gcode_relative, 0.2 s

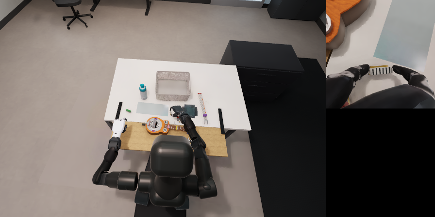R 613 -3 59, 5 53 -85, 93 28 23, 33, tips -17 91 168, -16 147 178, -33 104 137, -39 104 115, -53 104 115. L 419 338 178, 51 -43 -75, 82 -2 57, 31, tips 42 107 148, 42 164 146, 50 116 106, 63 116 91, 86 113 82. Camera -88 29 1286, 52 3 -86, 8 -100 2

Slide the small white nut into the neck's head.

T1 G91 G1 X-27.4 Y-16.5 Z28.2 A1.4 B-1.2 C3.0 S18.2
T2 G91 G1 X0.0 Y0.0 Z0.0 A0.0 B0.0 C0.0 S35.6
